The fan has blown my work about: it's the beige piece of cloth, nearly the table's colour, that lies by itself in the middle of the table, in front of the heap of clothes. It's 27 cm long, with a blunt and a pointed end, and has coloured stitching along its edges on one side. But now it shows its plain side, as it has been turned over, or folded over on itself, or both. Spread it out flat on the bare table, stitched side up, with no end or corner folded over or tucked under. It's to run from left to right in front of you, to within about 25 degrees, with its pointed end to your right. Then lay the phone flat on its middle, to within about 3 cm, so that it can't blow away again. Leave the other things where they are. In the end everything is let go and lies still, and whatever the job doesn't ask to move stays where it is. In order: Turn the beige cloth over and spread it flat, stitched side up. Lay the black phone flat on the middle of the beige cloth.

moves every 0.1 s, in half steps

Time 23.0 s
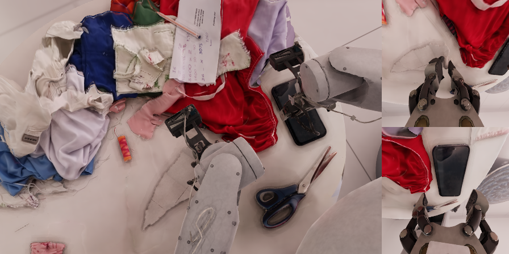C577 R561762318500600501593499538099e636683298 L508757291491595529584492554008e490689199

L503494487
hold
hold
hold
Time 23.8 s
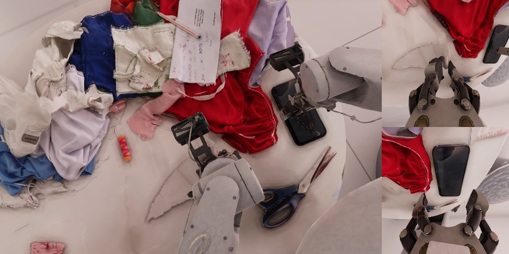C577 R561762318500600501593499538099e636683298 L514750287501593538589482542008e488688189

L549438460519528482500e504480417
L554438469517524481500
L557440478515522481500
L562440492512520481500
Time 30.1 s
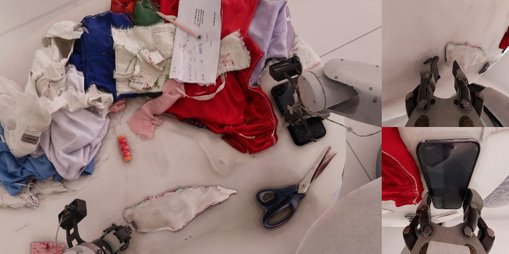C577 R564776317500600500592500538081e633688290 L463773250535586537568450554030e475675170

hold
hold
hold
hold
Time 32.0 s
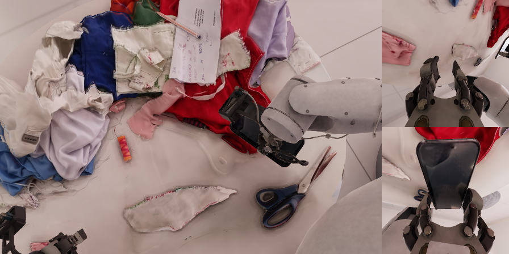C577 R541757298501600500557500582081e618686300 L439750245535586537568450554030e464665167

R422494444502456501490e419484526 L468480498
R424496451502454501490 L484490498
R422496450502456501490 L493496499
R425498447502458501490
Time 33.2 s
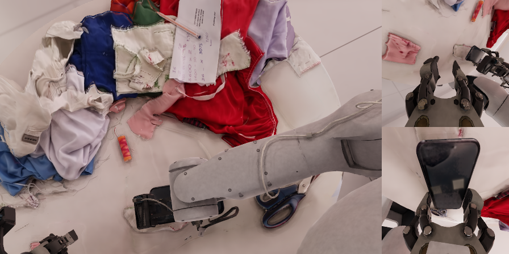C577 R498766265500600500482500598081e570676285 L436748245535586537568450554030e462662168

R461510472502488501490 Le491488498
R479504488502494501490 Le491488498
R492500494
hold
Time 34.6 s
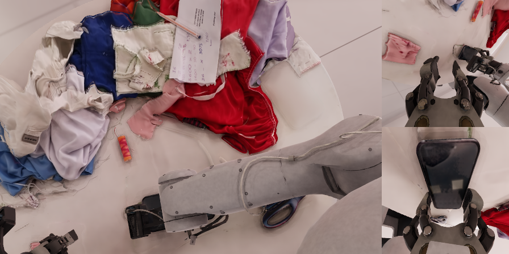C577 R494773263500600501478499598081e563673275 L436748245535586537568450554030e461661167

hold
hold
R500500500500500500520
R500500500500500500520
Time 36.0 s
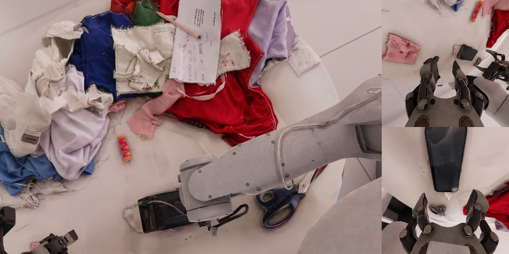C577 R502760266493600497478501597099e578677294 L436748245535586537568450554030e461661167

R561476545495500514500
R560474544496502515500
R560476544495502514500e587488565
R560476544495502514500e588482560
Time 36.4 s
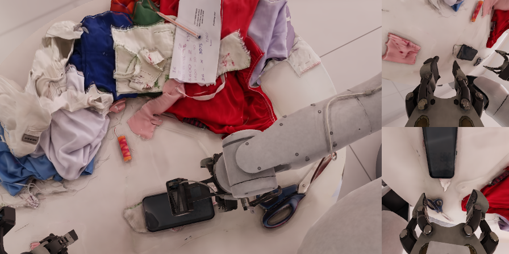C577 R513754273482598493477503597099e595677307 L436748245535586537568450554030e461661167

R562476548497502513500
R563476543496502512500
R561476542495500514500
R560474544496502515500
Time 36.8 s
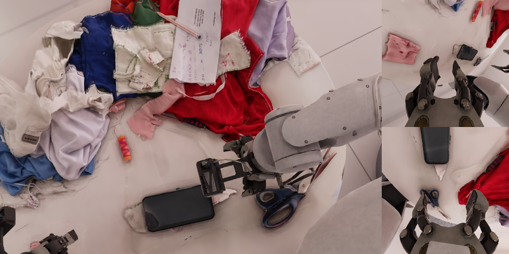C577 R524749281472595489477504597099e613674315 L436748245535586537568450554030e461661167

R558478540496502512500
R540486526498502506500
R533490523498502506500
R528488519497500508500
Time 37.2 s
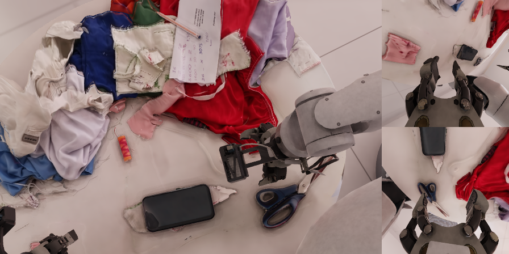C577 R531746286465593487476504597099e626670317 L436748245535586537568450554030e461661167

R531490522496502505500
R525490517
R520492513499502504500
R514494511e528496494
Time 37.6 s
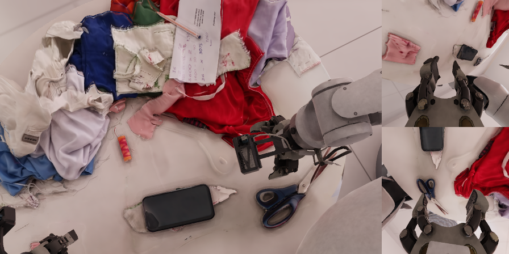C577 R536744288462592486477505597099e633667317 L436748245535586537568450554030e461661167

R514496511
R514494508499500502500
R514494508498500503500
R513496510
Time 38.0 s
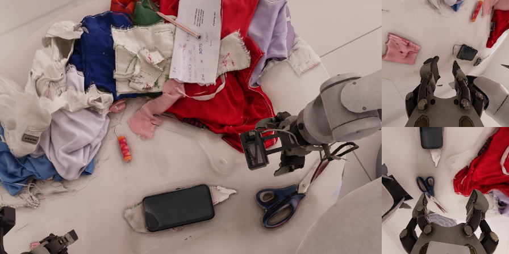C577 R538743290461591485477505597099e637666317 L436748245535586537568450554030e461661167

R508498506
hold
hold
hold
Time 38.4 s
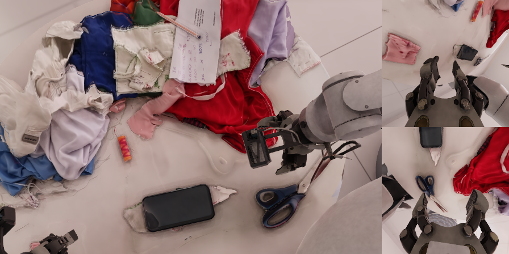C577 R539743290461591485477506597099e638666317 L436748245535586537568450554030e461661167

hold
hold
hold
hold
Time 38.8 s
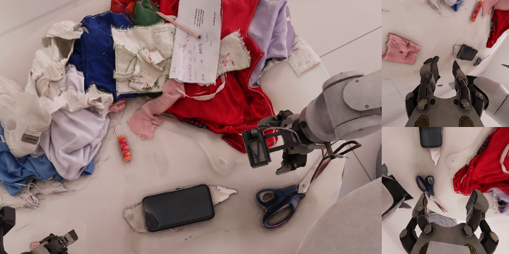C577 R539743290461591485477506597099e638666317 L436748245535586537568450554030e461661167

hold
hold
hold
hold
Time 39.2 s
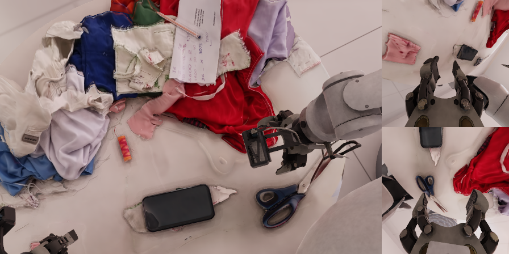C577 R539743290461591485477506597099e638666317 L436748245535586537568450554030e461661167

hold
hold
hold
hold
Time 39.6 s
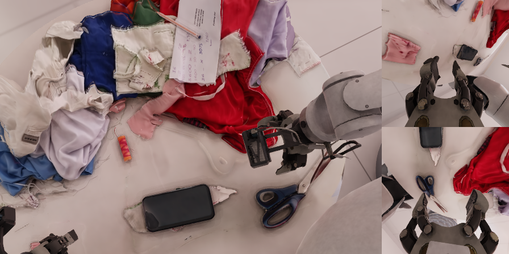C577 R539743290461591485477506597099e638666317 L436748245535586537568450554030e461661167

done
